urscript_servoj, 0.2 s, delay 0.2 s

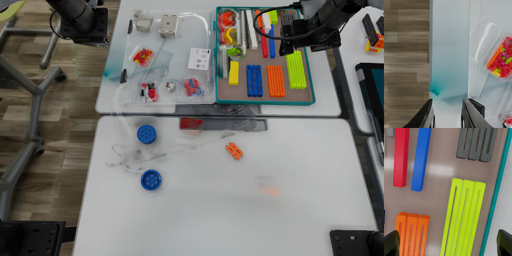R joints 16 127 108 -57 3 7, 473 -271 78, 26 3 -97, 14 -99 1, 84. L joints -21 127 116 -64 -6 -21, 469 245 107, 27 2 -96, 2 -100 -1, 25. Camera 53 -5 553, 37 2 -93, 2 -100 -1
servoj([0.2790, 2.2107, 1.8872, -0.9907, 0.0446, 0.1290]) # right
rq_move(37) # right
servoj([-0.3601, 2.2211, 2.0227, -1.1159, -0.1125, -0.3628]) # left
rq_move(191) # left

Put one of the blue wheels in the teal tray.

servoj([0.3832, 2.0464, 1.6980, -0.8951, 0.0030, 0.0941]) # right
rq_move(38) # right
servoj([-0.3030, 1.9750, 1.7469, -1.0522, -0.0986, -0.2993]) # left
rq_move(188) # left
